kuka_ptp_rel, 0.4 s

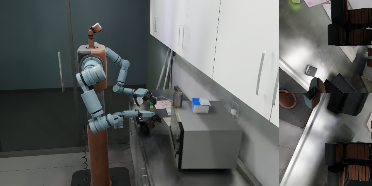R joints 113 -74 2 75 -69 -55 -76, 376 -151 112, -7 -10 -99, -100 7 6, 132, tips -77 -46 123, -120 -195 100, -95 -208 95, -14 -82 61, 5 -92 53. L joints -140 -79 -111 -74 -119 -96 34, 415 167 141, 13 -5 -99, 94 -31 14, 121, tips -78 56 118, -107 191 103, -83 204 99, -12 82 61, 8 92 53. Camera 79 -1831 992, 13 93 -34, 99 -14 0

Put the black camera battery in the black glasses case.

R: PTP_REL {A1 0.01, A2 -0.58, A3 0.05, A4 0.05, A5 0.34, A6 -0.18, A7 -0.52}
R: GRIP(132.5)
L: PTP_REL {A1 1.87, A2 -3.28, A3 11.92, A4 11.28, A5 9.63, A6 5.37, A7 7.79}
L: GRIP(94.9)
L: SET_thumb({thumb_x 1.7, thumb_y 6.4, thumb_z -2.8})
L: SET_index({index_x 9.3, index_y -18.0, index_z 8.6})
L: SET_middle({middle_x 8.5, middle_y -17.8, middle_z 9.2})
